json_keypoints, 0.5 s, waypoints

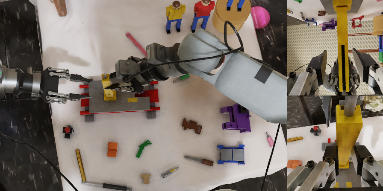R 444 42 180, 14 71 -69, 98 -19 1, 20. L 450 96 162, -27 -92 -28, 96 -27 -3, 38. Camera 107 33 1359, 23 -6 -97, -25 -97 0
{"right": {"points": [426.6, -42.7, 263.1, 424.1, 45.9, 179.7, 463.5, 38.2, 180.0]}, "left": {"points": [482.0, 206.8, 195.3, 478.0, 88.4, 160.7, 421.9, 104.1, 162.4]}}

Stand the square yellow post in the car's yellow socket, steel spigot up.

{"right": {"points": [426.3, -42.3, 259.7, 434.4, 44.5, 176.6, 454.0, 40.6, 176.8]}, "left": {"points": [482.2, 206.6, 195.4, 478.0, 88.1, 161.0, 422.2, 103.9, 162.5]}}
